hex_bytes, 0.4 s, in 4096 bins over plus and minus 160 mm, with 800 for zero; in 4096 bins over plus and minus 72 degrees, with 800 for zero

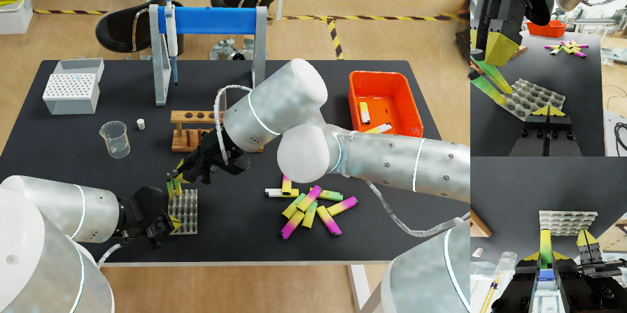R -113 774 574, -69 73 -2, 4 1 -100, 20. L -124 839 481, 63 71 32, 44 1 -90, 0. Camera 859, 1 78 63, 100 -1 0

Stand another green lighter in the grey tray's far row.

8127EF82C8197CC82BE6A800800800800800800FFF
